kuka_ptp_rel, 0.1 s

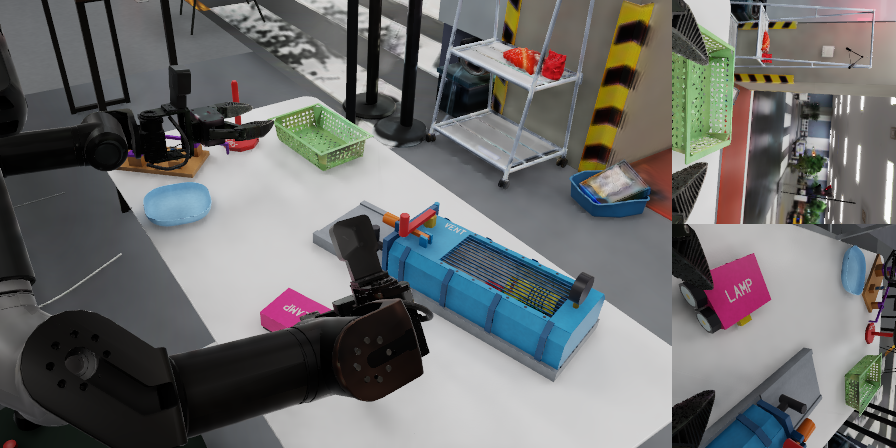R joints -5 -49 11 -83 -12 -10 68, 418 -268 74, 21 77 -60, 98 -17 13, 94. L joints 12 9 -4 -105 12 0 9, 536 244 142, 100 5 -7, 5 -100 7, 94. Camera 63 -853 722, 40 70 -59, 87 -50 0

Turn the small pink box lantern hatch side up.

R: PTP_REL {A1 -6.79, A2 2.25, A3 4.28, A4 6.71, A5 2.25, A6 -5.34, A7 7.40}
